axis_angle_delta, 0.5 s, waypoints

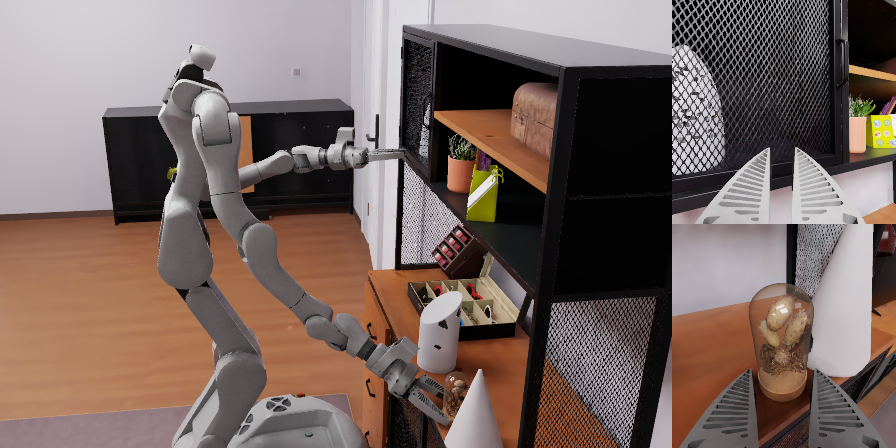R 394 -549 20, 70 -54 -47, -62 -79 -1, 76. L 474 126 517, 87 -47 11, -48 -88 1, 29. Base. Camera -206 -1864 1039, 21 91 -34, 97 -23 0

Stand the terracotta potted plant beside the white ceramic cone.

right position: -0.1 0.5 1.1; rotation: -0.40 -0.51 -0.76 0.5; gripper: 8.0
left position: 0.0 0.0 0.0; rotation: 0.44 -0.71 0.55 0.1; gripper: 3.0
base: 0.0 0.0 0.0
